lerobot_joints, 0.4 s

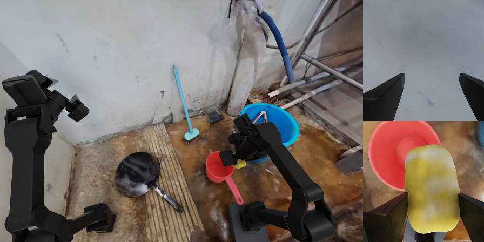R joints 12 74 72 -84 -1 -1, 206 -263 175, 8 2 -100, 22 -97 -1, 50. L joints 15 70 93 -36 0 -119, 351 403 455, 94 25 -23, 6 52 85, 63. Camera -95 -11 796, 65 -1 -76, -1 -100 0
{"right_j1.pos": 12.1, "right_j2.pos": 74.1, "right_j3.pos": 72.5, "right_j4.pos": -84.0, "right_j5.pos": -0.5, "right_j6.pos": -0.5, "right_grip.pos": 58, "left_j1.pos": 14.8, "left_j2.pos": 69.7, "left_j3.pos": 92.8, "left_j4.pos": -36.3, "left_j5.pos": -0.1, "left_j6.pos": -119.2, "left_grip.pos": 74}

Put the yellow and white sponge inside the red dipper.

{"right_j1.pos": 21.1, "right_j2.pos": 76.4, "right_j3.pos": 72.4, "right_j4.pos": -82.5, "right_j5.pos": -0.2, "right_j6.pos": 0.1, "right_grip.pos": 51, "left_j1.pos": 14.8, "left_j2.pos": 69.7, "left_j3.pos": 92.8, "left_j4.pos": -36.3, "left_j5.pos": -0.1, "left_j6.pos": -119.2, "left_grip.pos": 75}
